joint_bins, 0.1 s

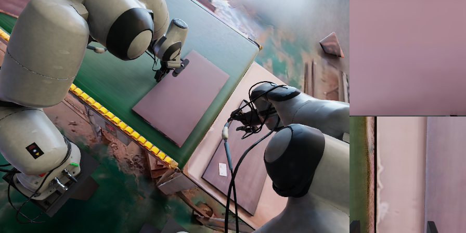R joints 19 28 -17 -113 33 134 -21, 603 -225 65, -2 26 -96, -2 -96 -26, 67. L joints -11 36 6 -109 -6 144 89, 627 241 5, 0 0 -100, -100 1 0, 89. Camera -4 1 800, 51 5 -86, 53 -80 27

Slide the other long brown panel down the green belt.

118 130 133 130 140 120 115 195 127 128 128 129 128 128 126 255
